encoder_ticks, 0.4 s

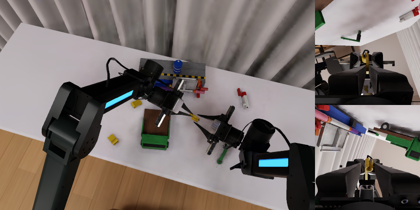R joints 0 128 45 55 -64 -46, 398 -87 104, 38 90 -20, -89 30 -33, 24. L joints -19 140 96 -28 71 93, 405 -51 123, -20 -93 -30, 89 -30 34, 4. Camera 149 6 763, 38 7 -92, 20 -98 0
2046,3507,2557,2672,1323,1520,24,1836,3646,3136,1733,2857,3105,4

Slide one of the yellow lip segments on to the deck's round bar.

2017,3489,2543,2635,1291,1485,25,1840,3646,3136,1735,2860,3106,0
